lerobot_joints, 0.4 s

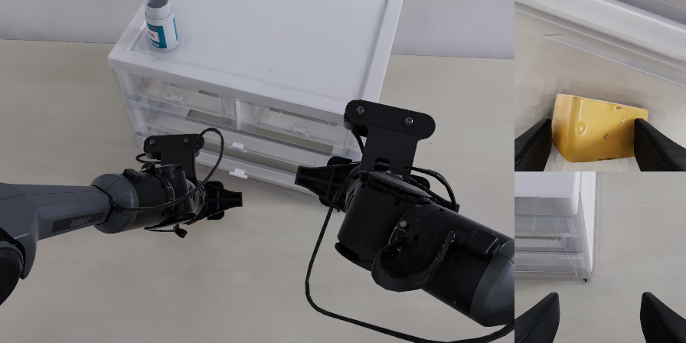R joints 41 87 -63 -42 56 83, 314 -125 202, 62 -15 -77, -24 -97 0, 55. L joints -38 115 -60 45 23 -77, 379 114 22, 46 2 -89, 7 -100 1, 55. Camera 8 -7 706, 53 3 -85, 5 -100 0
{"right_j1.pos": 41.3, "right_j2.pos": 87.4, "right_j3.pos": -62.6, "right_j4.pos": -42.2, "right_j5.pos": 56.2, "right_j6.pos": 82.8, "right_grip.pos": 56, "left_j1.pos": -37.6, "left_j2.pos": 115.5, "left_j3.pos": -59.9, "left_j4.pos": 45.5, "left_j5.pos": 22.7, "left_j6.pos": -77.3, "left_grip.pos": 56}

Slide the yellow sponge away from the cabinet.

{"right_j1.pos": 41.3, "right_j2.pos": 87.4, "right_j3.pos": -62.6, "right_j4.pos": -42.2, "right_j5.pos": 56.2, "right_j6.pos": 82.8, "right_grip.pos": 56, "left_j1.pos": -31.0, "left_j2.pos": 113.8, "left_j3.pos": -57.3, "left_j4.pos": 48.2, "left_j5.pos": 27.4, "left_j6.pos": -89.5, "left_grip.pos": 55}
